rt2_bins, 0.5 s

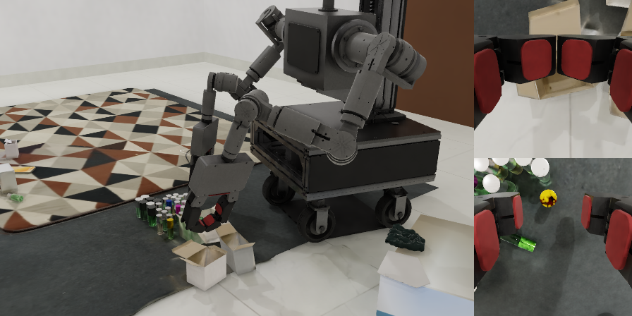R 419 -216 98, 11 -6 -99, -60 -80 -2, 86. L 546 241 161, 22 -31 -92, -96 -24 -15, 1. Camera 941 1679 947, -32 -88 -34, -94 34 0

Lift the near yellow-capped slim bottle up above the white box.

0 128 129 114 128 128 128 45 128 128 128 128 128 128 255
